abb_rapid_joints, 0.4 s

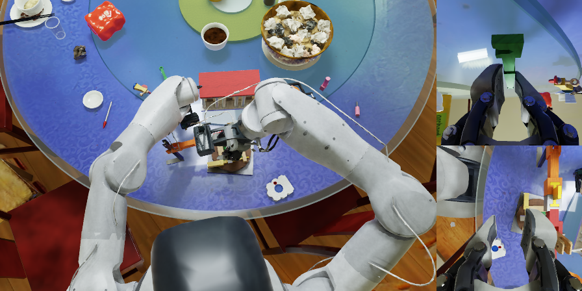R joints -138 61 155 -90 40 -47 66, 369 -16 280, -11 49 -86, 98 19 -1, 30. L joints -4 -91 43 -36 116 -45 30, 671 156 45, 46 21 -86, -41 91 0, 12. Camera 58 -22 1139, 36 1 -93, 1 -100 -1
T_ROB_R: MoveAbsJ [-137.8,61.5,154.9,-89.7,39.8,-47.1,66.3], vmax, fine, tool0;
T_ROB_R: g_MoveTo 30.4;
T_ROB_L: MoveAbsJ [-4.2,-90.9,42.8,-36.3,116.4,-45.4,29.8], vmax, fine, tool0;
T_ROB_L: g_MoveTo 11.6;

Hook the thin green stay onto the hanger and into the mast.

T_ROB_R: g_MoveTo 31.7;
T_ROB_L: MoveAbsJ [-8.7,-89.7,42.9,-39.0,116.8,-46.6,32.5], vmax, fine, tool0;
T_ROB_L: g_MoveTo 0.0;
